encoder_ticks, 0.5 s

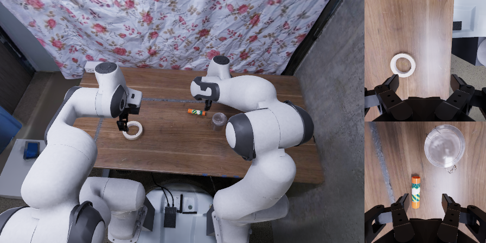R joints 5 9 8 -127 4 138 60, 536 -114 160, 1 8 -100, -100 9 -1, 54. L joints -1 -41 1 -154 0 113 46, 324 250 292, -2 -1 -100, -100 2 2, 85. Camera -147 -16 1124, 50 3 -86, 6 -100 1
2109,2154,2138,602,2099,3619,2732,54,2041,1585,2060,291,2048,3330,2572,85

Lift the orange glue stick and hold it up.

2127,2307,2140,693,2090,3684,2777,54,2041,1585,2060,291,2048,3330,2572,85
